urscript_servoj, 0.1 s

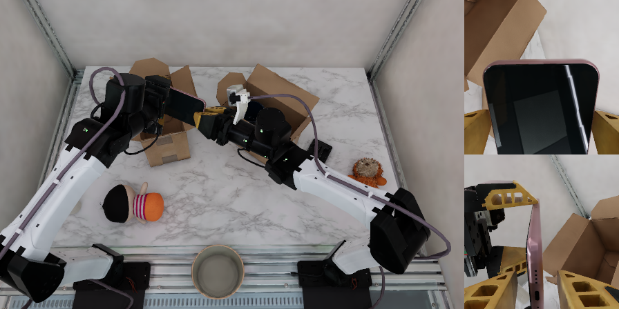R joints 45 83 59 24 -17 32, 308 56 337, 49 87 -1, 73 -42 -53, 28. L joints -26 73 80 -39 -6 -89, 349 149 337, 80 -29 -53, 48 -23 85, 73. Camera -157 6 973, 49 -3 -87, -1 -100 3
servoj([0.7826, 1.4531, 1.0280, 0.4171, -0.3027, 0.5647]) # right
rq_move(177) # right
servoj([-0.4469, 1.2760, 1.3885, -0.6758, -0.1121, -1.5604]) # left
rq_move(56) # left

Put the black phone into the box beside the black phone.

servoj([0.7847, 1.4551, 1.0309, 0.4075, -0.3008, 0.5598]) # right
rq_move(255) # right
rq_move(168) # left
